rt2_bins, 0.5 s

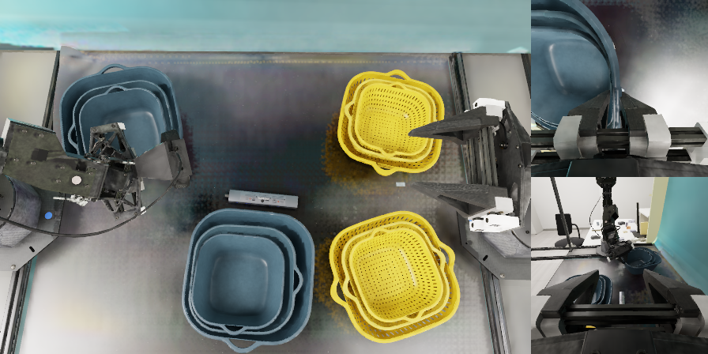R 25 -183 306, 7 100 -4, 100 -7 0, 61. L 79 244 68, 36 10 -93, -90 -23 -37, 9. Camera -129 12 716, 29 -2 -96, 2 -100 3

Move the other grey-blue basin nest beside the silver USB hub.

0 128 128 128 128 128 128 0 128 128 134 128 128 128 255
